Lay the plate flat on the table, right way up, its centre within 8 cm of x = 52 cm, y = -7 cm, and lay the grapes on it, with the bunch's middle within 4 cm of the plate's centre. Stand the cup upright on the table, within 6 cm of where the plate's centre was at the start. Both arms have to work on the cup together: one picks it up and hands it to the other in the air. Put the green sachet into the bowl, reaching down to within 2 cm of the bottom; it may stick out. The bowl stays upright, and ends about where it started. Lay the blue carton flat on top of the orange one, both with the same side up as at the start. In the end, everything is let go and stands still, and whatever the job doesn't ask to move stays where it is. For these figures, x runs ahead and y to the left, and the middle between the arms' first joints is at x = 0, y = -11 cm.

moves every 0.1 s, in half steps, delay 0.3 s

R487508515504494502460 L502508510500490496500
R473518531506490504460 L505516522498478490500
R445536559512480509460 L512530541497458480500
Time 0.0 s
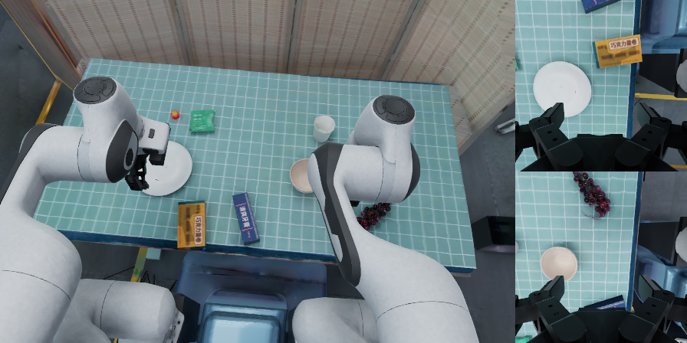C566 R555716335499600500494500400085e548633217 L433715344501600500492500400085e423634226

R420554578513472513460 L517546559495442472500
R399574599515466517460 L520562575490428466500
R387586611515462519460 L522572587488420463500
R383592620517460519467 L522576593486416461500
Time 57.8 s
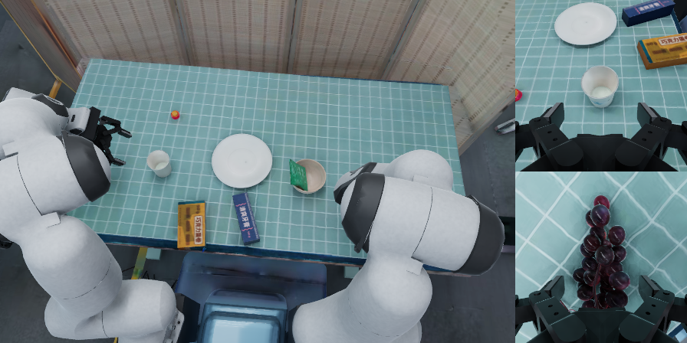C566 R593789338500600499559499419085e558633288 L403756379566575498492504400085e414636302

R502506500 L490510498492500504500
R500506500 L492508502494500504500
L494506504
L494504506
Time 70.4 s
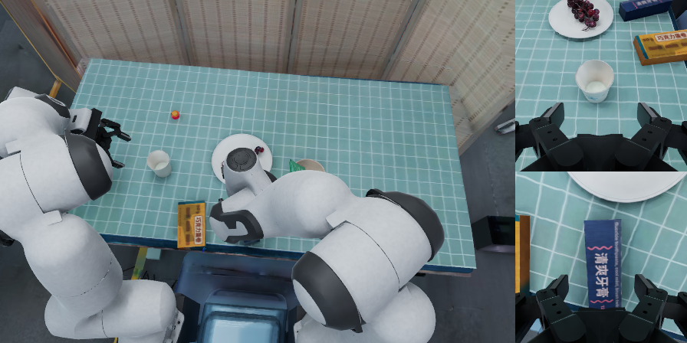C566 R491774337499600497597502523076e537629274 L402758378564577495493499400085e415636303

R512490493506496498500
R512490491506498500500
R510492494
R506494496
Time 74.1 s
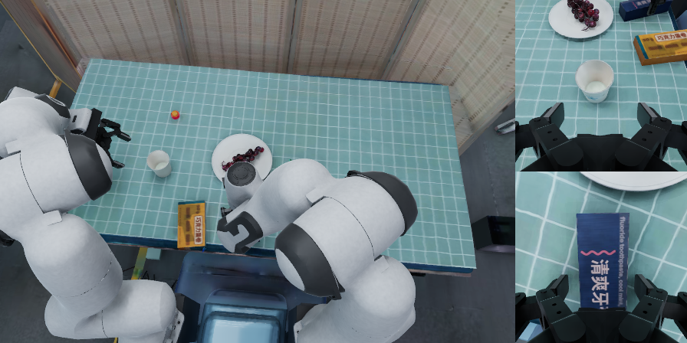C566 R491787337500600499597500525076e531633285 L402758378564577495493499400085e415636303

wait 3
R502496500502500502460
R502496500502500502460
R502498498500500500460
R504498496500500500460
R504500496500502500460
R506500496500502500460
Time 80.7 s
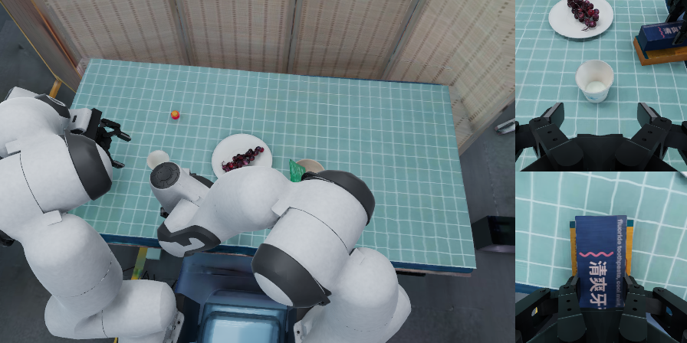C566 R449777332500600500600500508042e521637284 L402758378564577495493499400085e415636303

hold
R498494500
R498494500
R500494500
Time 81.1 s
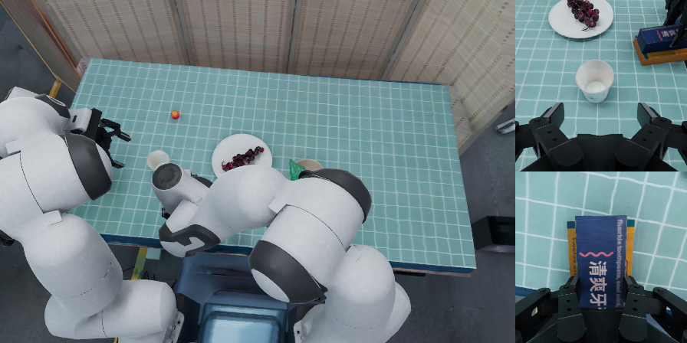C566 R449779332500600499600500508042e520638285 L402758378564577495493499400085e415636303

R500494502
R500494502
R500494502
R500494502
R500496502
R500496500500500500534
R502496500500500500534
R502496500500500500534
R502498498500500500527
R502500498500500500514
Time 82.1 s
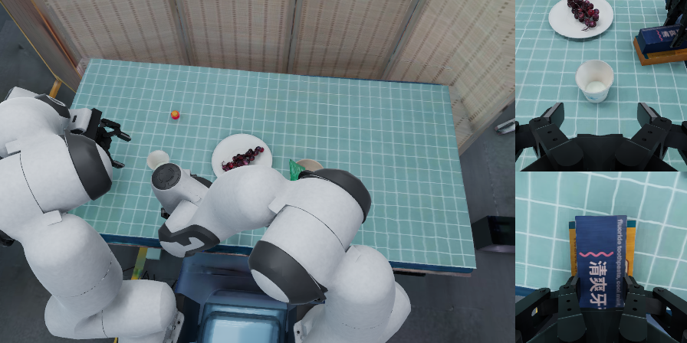C566 R449779332500600500600500508046e520637285 L402758378564577495493499400085e415636303

R504502496
R504504496
R504504496
R504504496
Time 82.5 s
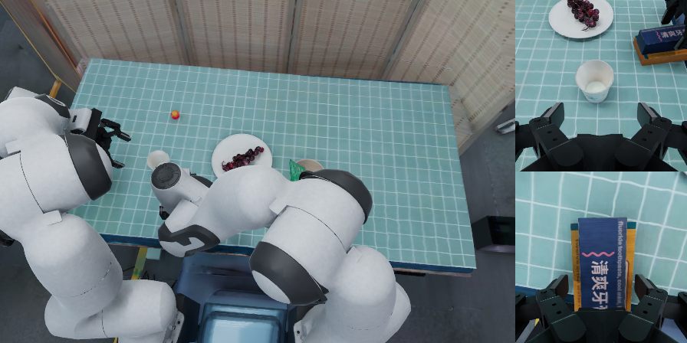C566 R449778332500600500600500508076e520637284 L402758378564577495493499400085e415636303

R504504496
R504502496
hold
hold
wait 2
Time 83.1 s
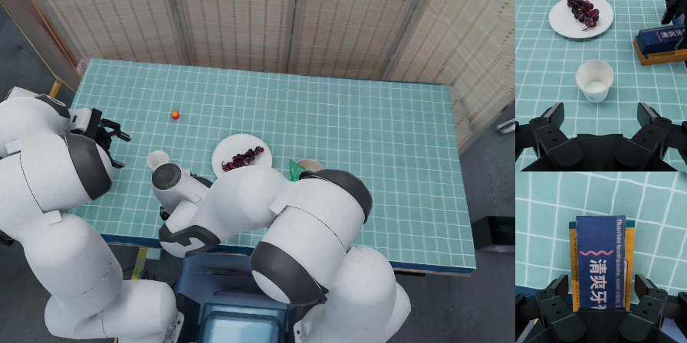C566 R449779332500600500600500508076e520637284 L402758378564577495493499400085e415636303

R498482500
R500464500
R502440502
R506420500
R516402499
R522390499
R530394501
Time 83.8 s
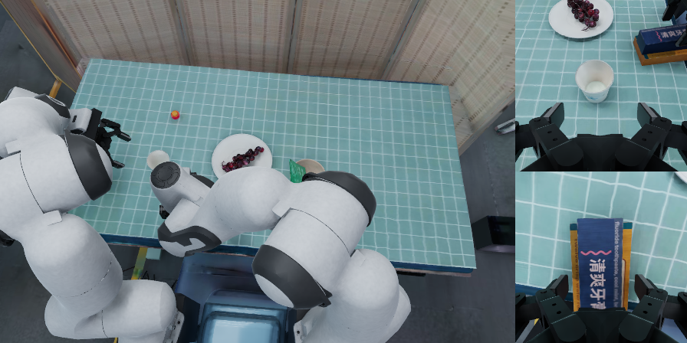C566 R450775332500600501600500508076e522636282 L402758378564577495493499400085e415636303

R536400502
R532426498494498502500
R524446495494498502500
R512472491494496502500
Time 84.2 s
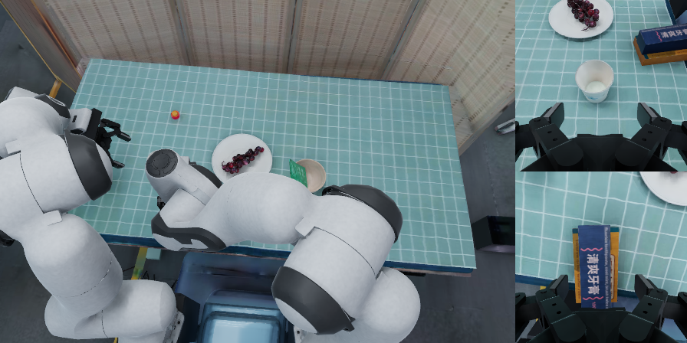C566 R452760334501600502600499507076e528631274 L402758378564577495493499400085e415636303

R504490490494496504500
R499500488494496504500
R498504490494498504500
R498502492494498504500
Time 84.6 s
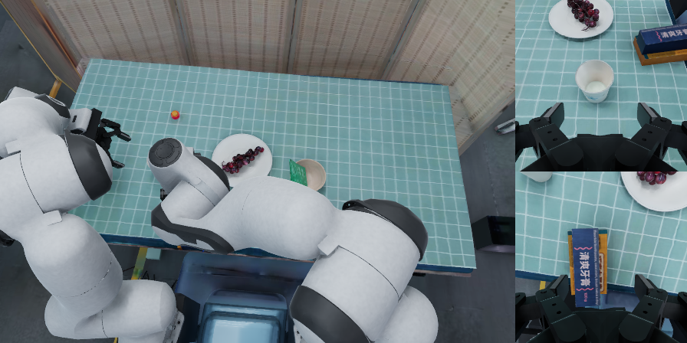C566 R456751335502600502600498507076e533628268 L402758378564577495493499400085e415636303

R496500492494498504500
R496500496
hold
hold
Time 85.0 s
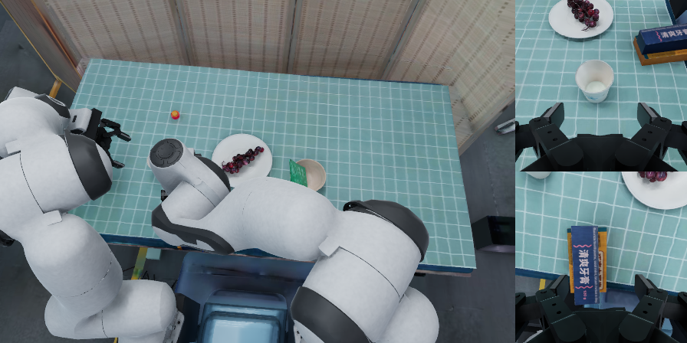C566 R456751334501600501600499508076e533628268 L402758378564577495493499400085e415636303

hold
hold
hold
hold
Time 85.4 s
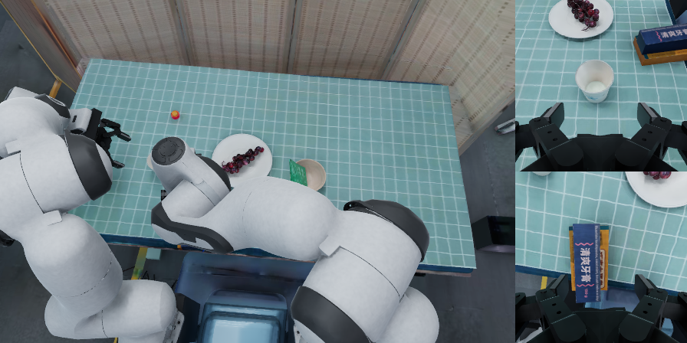C566 R456751334500600500600500509076e534628268 L402758378564577495493499400085e415636303

hold
hold
hold
hold
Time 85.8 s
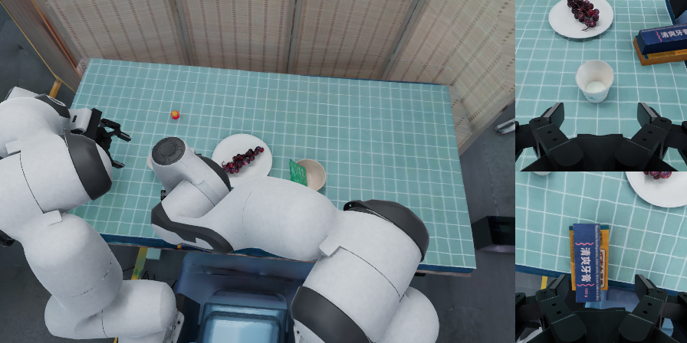C566 R456751334500600500600500509076e534628268 L402758378564577495493499400085e415636303

hold
hold
hold
hold
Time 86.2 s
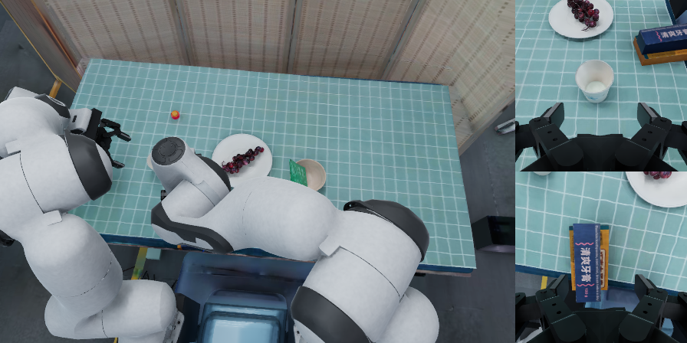C566 R456751334500600500600500509076e534628268 L402758378564577495493499400085e415636303

hold
hold
hold
hold
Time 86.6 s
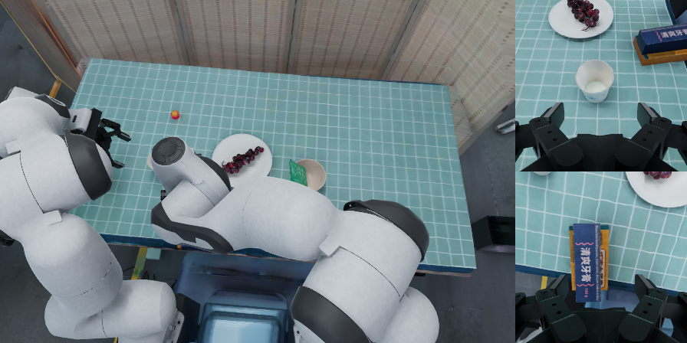C566 R456751334500600500600500509076e534628268 L402758378564577495493499400085e415636303

done
